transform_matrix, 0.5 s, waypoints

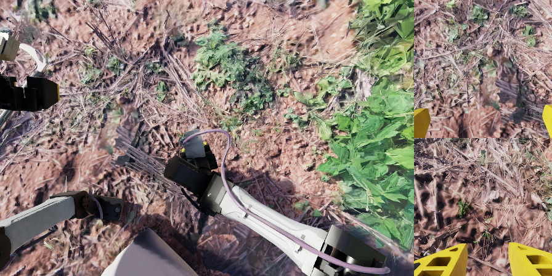R 229 37 110, 62 27 -74, 43 -90 3, 34. L 277 391 341, 45 -1 -89, 0 -100 2, 94. Camera 142 -15 762, 19 3 -98, 15 -99 0
right matrix: 0.658 0.426 0.621 0.229 0.331 -0.904 0.269 0.037 0.676 0.029 -0.736 0.110; gripper: 0.034
left matrix: 0.893 -0.002 0.451 0.277 0.005 -1.000 -0.015 0.391 0.451 0.015 -0.892 0.341; gripper: 0.094

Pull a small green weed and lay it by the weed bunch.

right matrix: 0.655 0.408 0.636 0.231 0.308 -0.913 0.269 0.035 0.690 0.020 -0.724 0.123
